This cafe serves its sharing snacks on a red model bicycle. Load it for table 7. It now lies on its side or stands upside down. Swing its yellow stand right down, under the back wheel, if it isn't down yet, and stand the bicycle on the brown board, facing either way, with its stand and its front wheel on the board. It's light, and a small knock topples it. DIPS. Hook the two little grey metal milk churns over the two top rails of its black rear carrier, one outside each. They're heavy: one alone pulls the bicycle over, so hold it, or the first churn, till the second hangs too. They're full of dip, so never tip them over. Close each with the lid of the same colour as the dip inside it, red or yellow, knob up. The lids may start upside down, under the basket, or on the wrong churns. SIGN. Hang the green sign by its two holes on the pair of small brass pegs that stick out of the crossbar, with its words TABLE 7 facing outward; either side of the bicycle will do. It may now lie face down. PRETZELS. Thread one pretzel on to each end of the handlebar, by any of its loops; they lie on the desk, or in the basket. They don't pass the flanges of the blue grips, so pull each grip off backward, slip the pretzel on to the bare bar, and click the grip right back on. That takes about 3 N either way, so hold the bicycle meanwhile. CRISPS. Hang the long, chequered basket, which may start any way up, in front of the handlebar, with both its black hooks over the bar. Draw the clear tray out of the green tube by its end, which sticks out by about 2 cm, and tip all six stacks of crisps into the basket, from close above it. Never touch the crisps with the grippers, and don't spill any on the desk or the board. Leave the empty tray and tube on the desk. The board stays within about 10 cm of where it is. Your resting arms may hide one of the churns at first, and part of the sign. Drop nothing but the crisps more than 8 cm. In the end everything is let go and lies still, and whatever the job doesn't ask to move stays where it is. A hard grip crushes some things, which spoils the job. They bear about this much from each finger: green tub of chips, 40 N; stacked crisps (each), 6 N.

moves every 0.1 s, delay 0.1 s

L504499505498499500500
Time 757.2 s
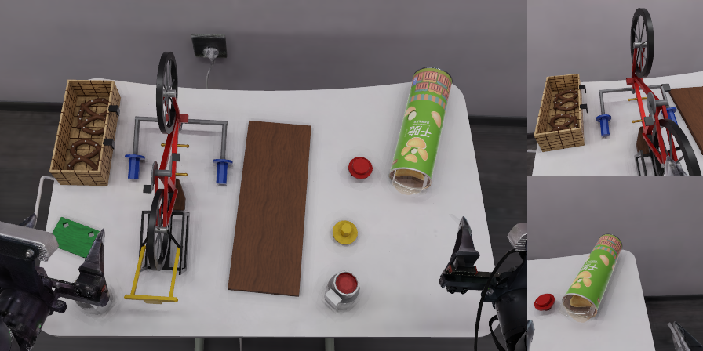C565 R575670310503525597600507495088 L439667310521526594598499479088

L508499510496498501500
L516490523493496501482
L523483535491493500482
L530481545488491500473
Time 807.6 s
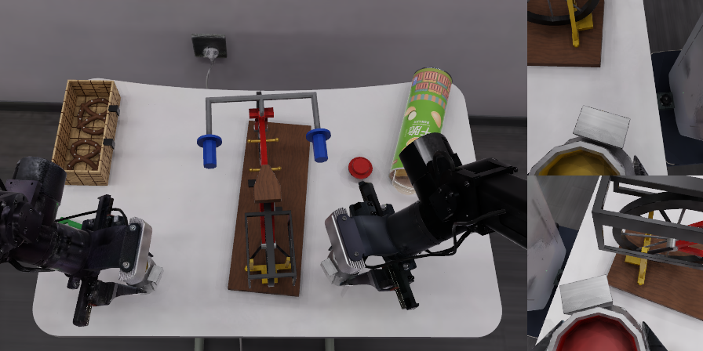C565 R525689303432572486480501598047 L462692300566575498496501400047

R489478522500528501490 L548474521501475498490
R490488519501524500490 L542476520502477498490
R489492518502520500490 L536477519502480497490
R487496514503513500490 L529484517503486498490
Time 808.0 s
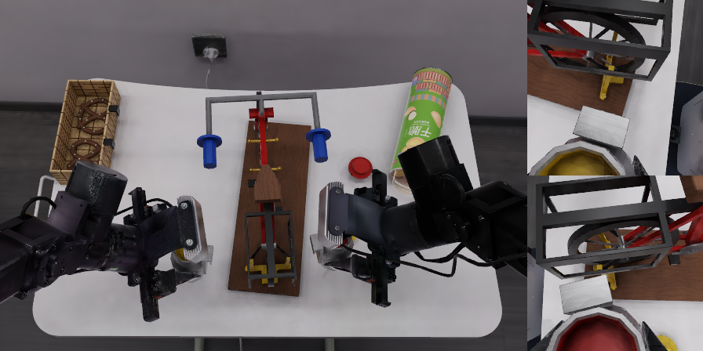C565 R522684307433574506512503599047 L478686303564576514522499402047

R486497512503507500490 L526489516504491499490
R488497510504503500490 L520493515505495499490
R490496509504502500490 L516494513505497499490
R493493510505501502490 L512491512505498498490
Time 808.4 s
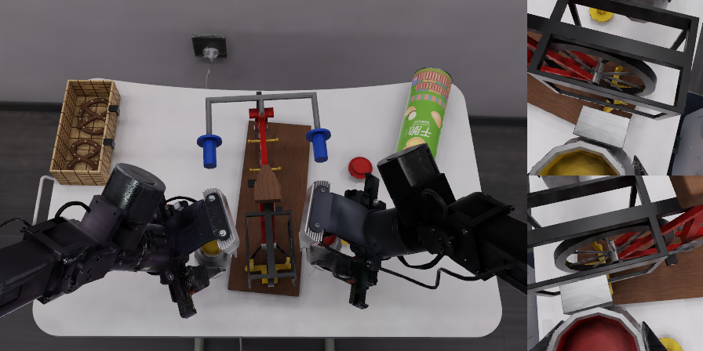C565 R518686308436576510520503598047 L485686305560578518531498405047

R495491510505500503490 L509489512506499496490
R495491510505500503490 L508488512506499496490
R495491509505500502490 L507489511506499496490
R496491509505500502490 L507489511505499496490
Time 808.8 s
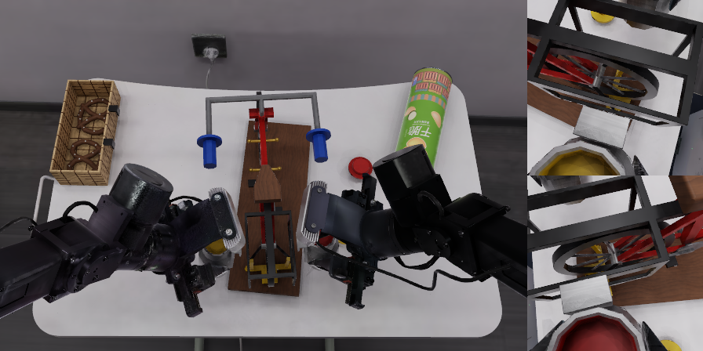C565 R518686308436576511520503598047 L486686305559579519532499405047

R496492510504500502490 L507489511505500496490
R496492509504500502490 L507489510505500496490
R496491509504500503490 L507489510505500496490
R496491509505500503490 L507489510505500496490
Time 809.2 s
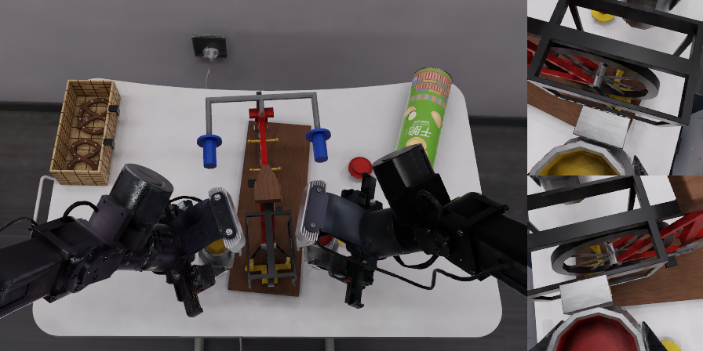C565 R518686308437577511520503598047 L486687305559579519532499405047

R496491508505500503490 L507489510505500496490
R496491508505500503490 L507488510505500496490
R496491508504500502490 L507488510506500496490
R496490509504500502490 L506490508505500497490
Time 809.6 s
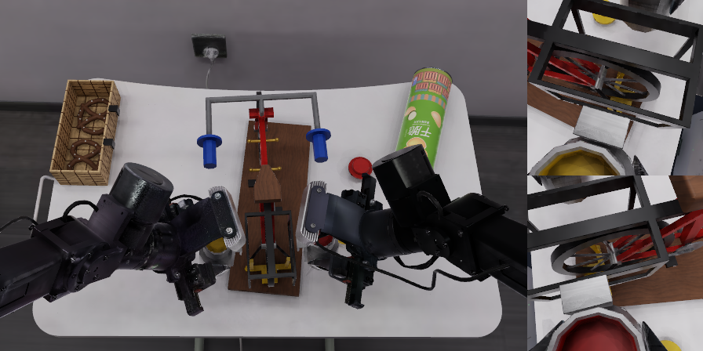C565 R518686308437577511520503598047 L486686306559578520532499405047

R496490509504500502490 L505492507504500497490
R496491509505500503490 L505492507504500497490
R496492508504500503490 L505492507504500497490
R496491508504500503490 L505492507504500497490
R496491508504500502490 L505492507504500497490
R496491508504500502490 L505492507504500497490
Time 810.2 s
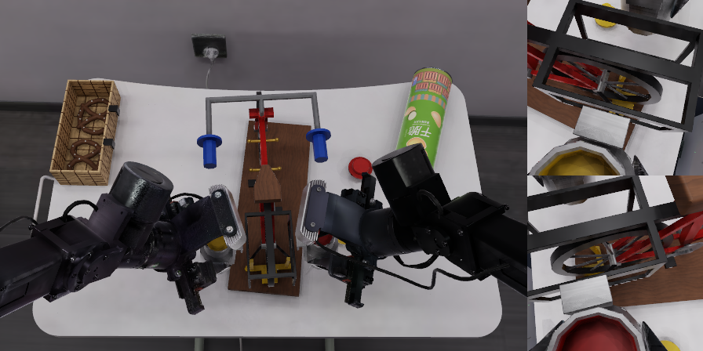C565 R518686308437577511520503598047 L486686306560577521533500405047

R496492508504500502490 L503494505503500498490
R496491508504500503490 L503494504
R496491509505500503490 L503494504
R496491509505500503490 L503495504
R496491508504500503490 L503494504
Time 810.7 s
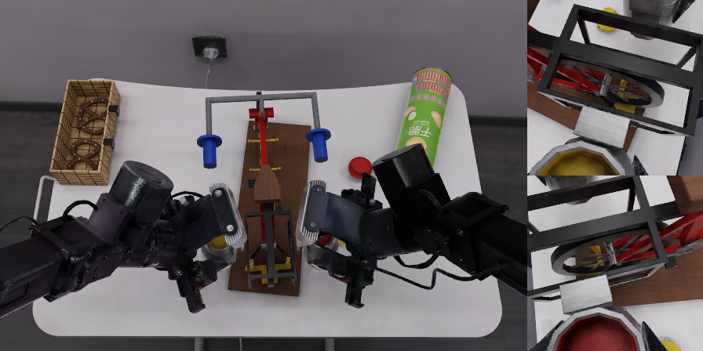C565 R518686308437577511520503598047 L487685307560577521533501405047

R496491508504500502490 L503494504
R496492508504500502490 L503494504
R497492508504500502490 L503495504
R496491508504500502490 L503495504
R496491508504500502490 L502495504
R497492508504500502490 L502495504
R496491508504500503490 L502495504
R496491508505500503490 L502496503
R496491508505500503490 L502496503
R496491509504500502490 L502496503
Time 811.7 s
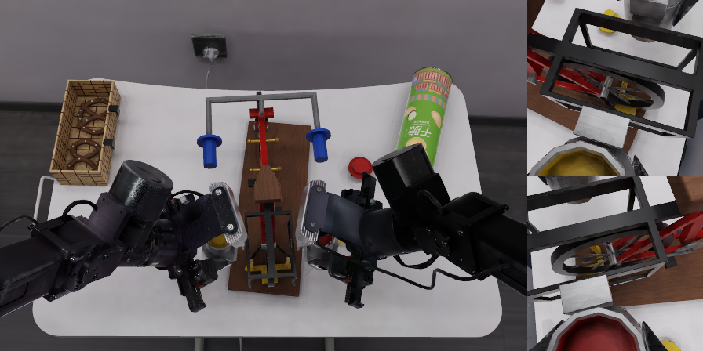C565 R518686308437577511520503598047 L487685307561577522533501405047

R496491509504500502490 L502496503
R496491509504500503490 L502496503
R496491508504500503490 L502496503
R496491508505500503490 L502497503
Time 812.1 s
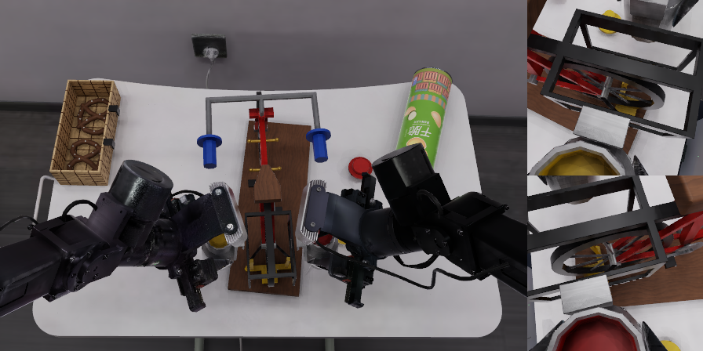C565 R518686308437577511520503598047 L487684307561576522533501405047

R496491508504500503490 L501498502
R496491508504500502490
R496491508504500502490
R496491508504500503490
R496491509505500503490
R496491509505500503490
R496491508505500503490
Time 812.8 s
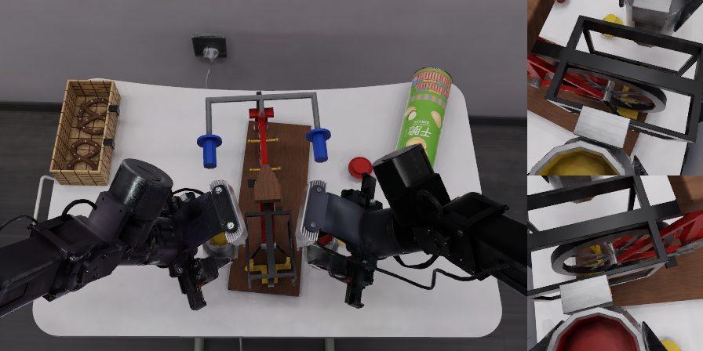C565 R518686308437577511520503598047 L487684308561576523533502405047

R496491508504500502490
R496491508504500502490
R496491508504500502490
R496491509504500502490
R496491509504500503490
R496491508505500503490
R496491508505500503490
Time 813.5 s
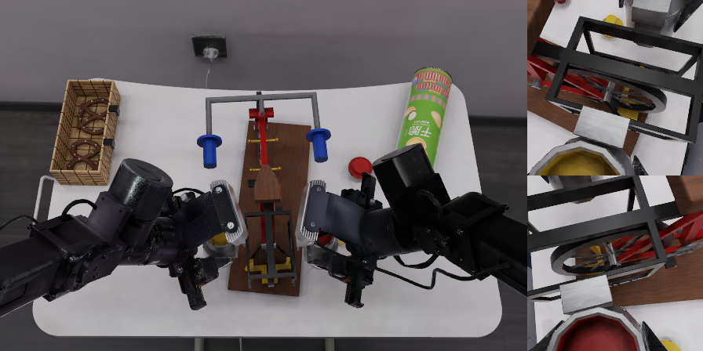C565 R518686308437577511520503598047 L487684308561576523532502405047

R496491508504500502490
R496491509504500502490
R496491509504500503490
R496491508505500503490
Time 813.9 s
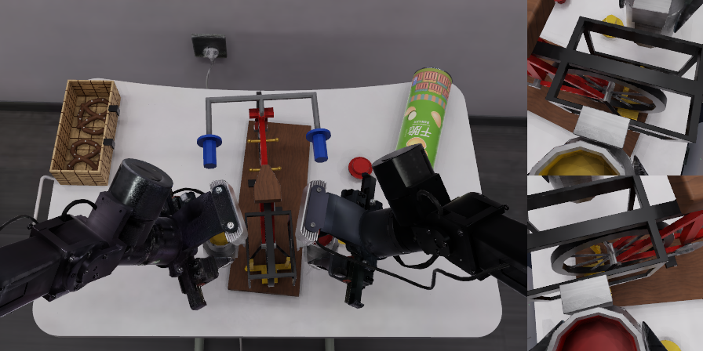C565 R518686308437577511520503598047 L487684308561576523532502405047

R496491508505500503490
R496491508504500503490
R496490509504500502490
R496490508504500502490
R496491509505500503490
R496491508505500503490
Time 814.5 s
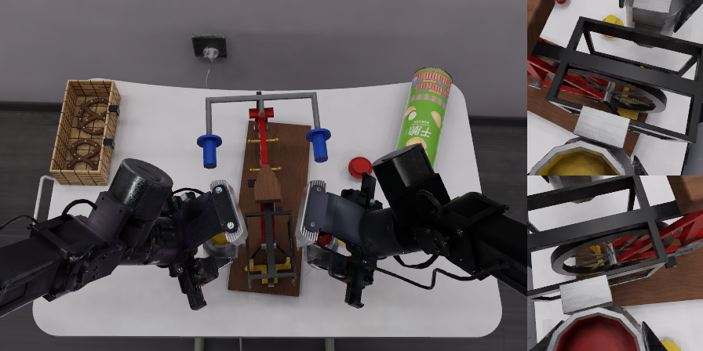C565 R518686308437577511520503598047 L487684308561576523532502405047

R496491508505500503490
R496491508504500502490
R496491509504500502490
R495490510505501503490 L502502500
R493490510506501503490 L504504501
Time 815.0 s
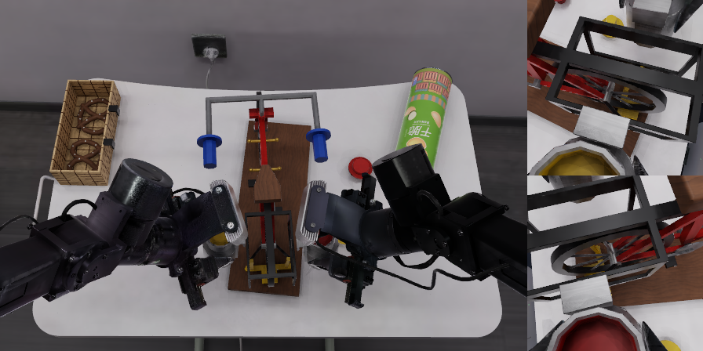C565 R518686308437577511521503598047 L487684308561576523533502405047

R491490512507501504490 L506505500500501501490
R490490513508501504490 L506506500
R491490513508501504490 L504504500
R492490512508501503490 L502502500
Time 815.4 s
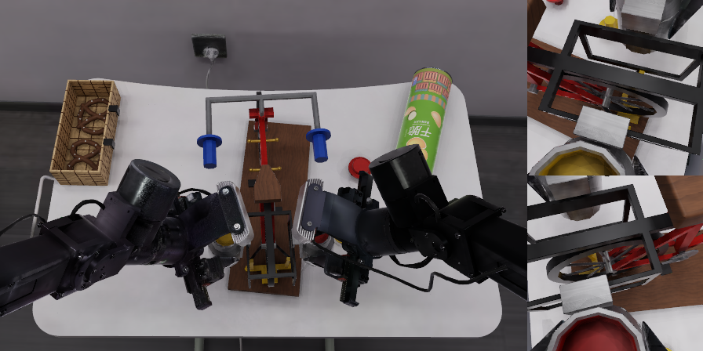C565 R516685309435575514521500598047 L489685308561576523531503405047

R494491511506501503490
R495492510505501502490
R495492509505501502490
R496491509505500502490
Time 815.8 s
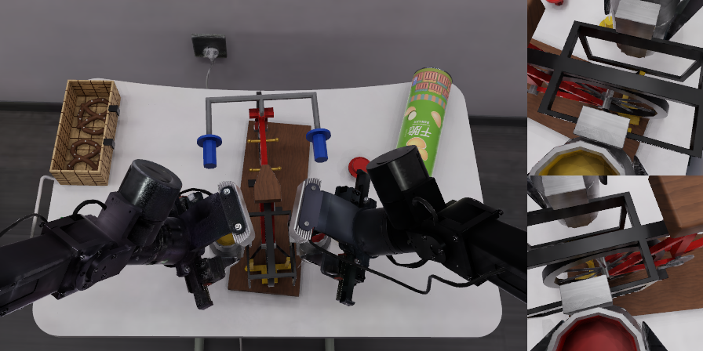C565 R515685310435575516522499598047 L489685308561576523531503405047

R496491509505500503490
R496491509505500503490
R496491509505500503490
R496491509505500503490
R496491509505500503490
R495491508505500503490
R495490508505500503490
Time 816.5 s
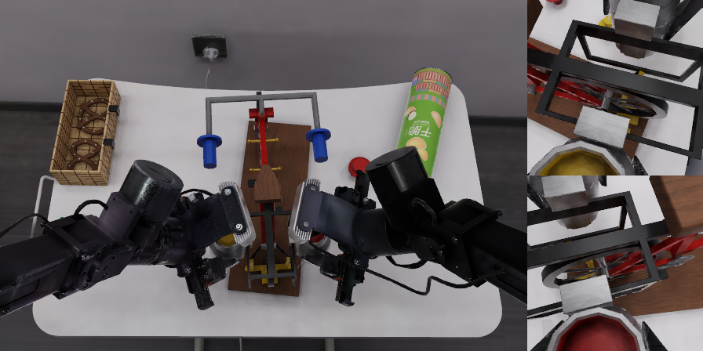C565 R515686310435575516522498598047 L489685308561576523531503405047

R496490509505500502490
R496490509504500502490
R496490509504500502490
R496490509505500503490
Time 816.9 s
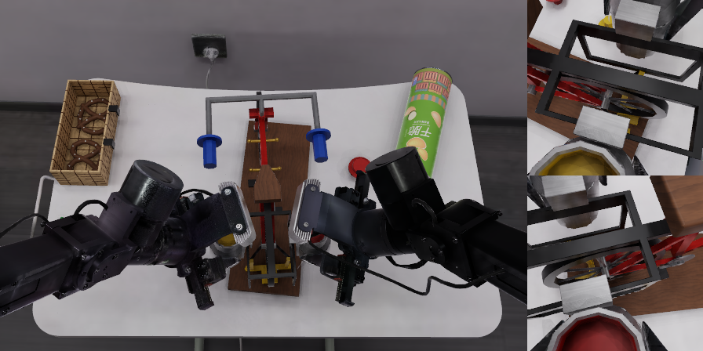C565 R515686310435575516522499598047 L489685308561576523531503405047

R496491509505500503490
R496491509505500503490
R496491509505500503490
R496491509505500503490
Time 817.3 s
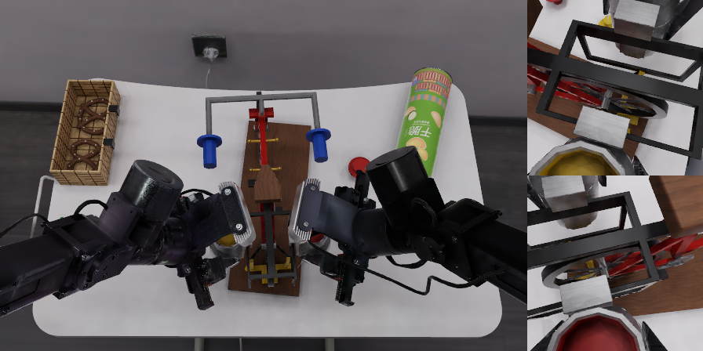C565 R515686310435575516522498598047 L489685308561576523531503405047

R495490509505500503490
R495490508505500503490
R496491509505500503490
R496490509505500502490
R496490509505500503490
R496491509504500502490
R496490509505500502490
R496490509505500503490
R496492510505500503490 L500502500
R495493510505500503490 L500503500
R495495509505499503490 L500505500
R495496509505500503490 L499506499
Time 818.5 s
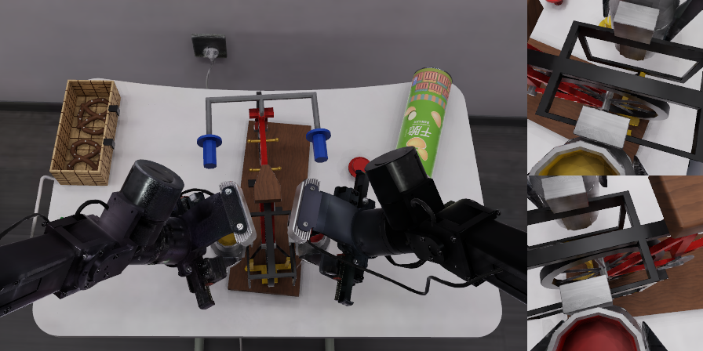C565 R515686310435574516522498598047 L490686309561576523531503405047

R495497508504500503490 L499507498
R496496508504500504490 L499507499
R496497507504500505490 L499506499499500498490
R495497506503499506490 L499506499499500497490
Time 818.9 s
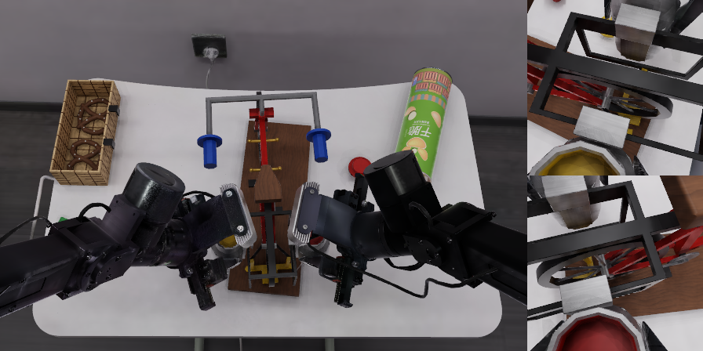C565 R515688310435574516522499597047 L490688309561576523532503405047

R495496506503499506490 L501504498499500496490
R495495505503499505490 L501503497499500497490
R496497504502500504490 L501502497499501497490
R497498503502500503490 L501502497
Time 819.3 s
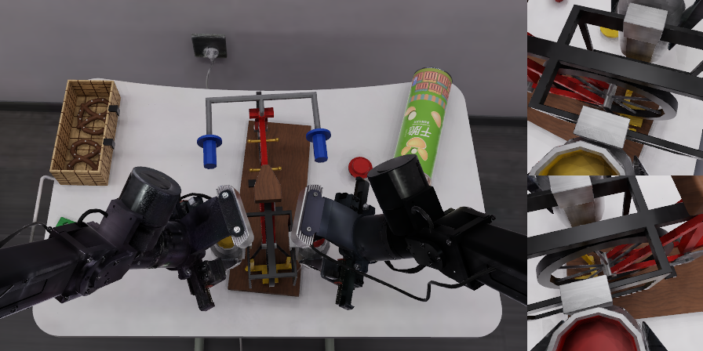C565 R515690310433572515522500598047 L489689309563574524533503406047

R498498503 L500501497
R499497503 L500501497
R499497503 L500501497
R499497503 L500501497
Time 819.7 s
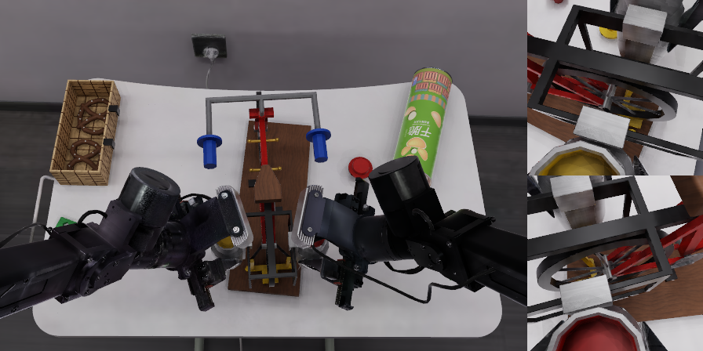C565 R515690310431571515522500598047 L490689309564573524533502406047

R499497503 L500501497
R499498503 L500500497
R499497503 L500501497
R499497503 L500501497
R499498503 L500501497
R499497503 L500501497
R499497503 L500501497
R499497503 L500501497
R499497503 L500501497
R499497503 L500501497
R499498503
R499498503
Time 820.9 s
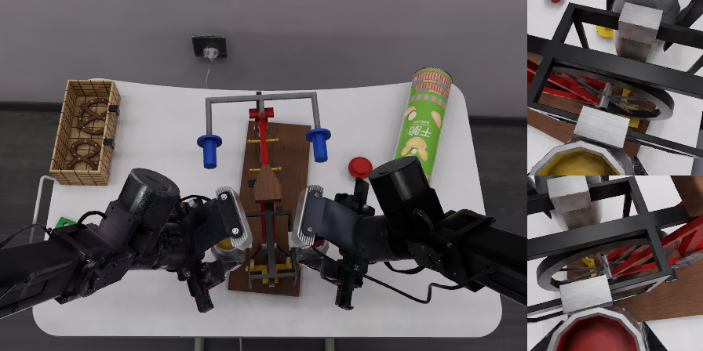C565 R515690310431571515522500598047 L490690308564573523532501405047

R499498503
R499498503
R499498503
R499498503
R499498503
R499498502
R499498502
R499498502
R500498502
R499498502501500500520 L500500500500500500520
